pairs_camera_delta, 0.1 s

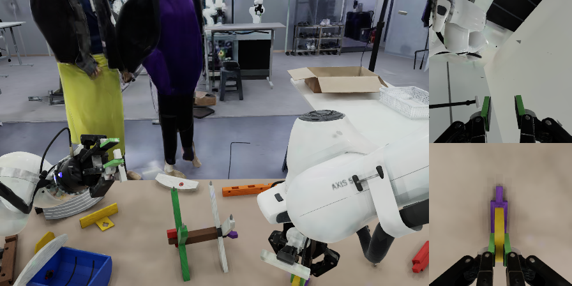R 168 267 634, 1 91 42, -85 -21 48, 13. L -196 18 620, 74 -34 -58, -26 -94 22, 36. Camera 567, -2 -90 -44

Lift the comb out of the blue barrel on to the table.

R: position x=+0 y=+0 z=+0 rotation rx=+0.0 ry=+0.1 rz=+0.2 grip=-10 | L: position x=+0 y=+0 z=+0 grip=-1
